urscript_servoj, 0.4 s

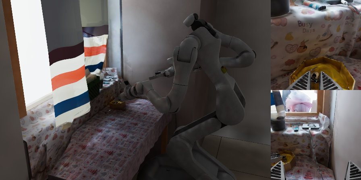R joints -128 4 9 -163 5 -16 5, 334 -275 217, 93 -4 -37, -4 -100 1, 119. L joints 47 15 38 -110 -22 44 14, 560 -103 55, 73 -44 -52, -52 -85 0, 16. Camera -281 1666 847, 34 -87 -34, -93 -36 0
servoj([-2.2394, 0.0769, 0.1491, -2.8431, 0.0896, -0.2799, 0.0924]) # right
rq_move(2) # right
servoj([0.8143, 0.2564, 0.6570, -1.9266, -0.3821, 0.7755, 0.2526]) # left
rq_move(222) # left

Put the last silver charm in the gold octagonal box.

servoj([0.8147, 0.2587, 0.6677, -1.8943, -0.3720, 0.7345, 0.2420]) # left
rq_move(225) # left
